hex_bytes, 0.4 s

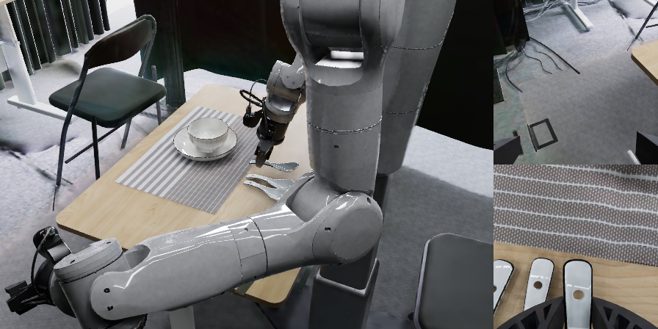R 42 802 1102, -26 96 8, 28 0 96, 16. L -312 615 545, -56 57 59, 74 3 67, 80. Camera 843, 0 59 81, 100 0 0

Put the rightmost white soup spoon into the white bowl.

86781570E800800800FFF800800800800800800000
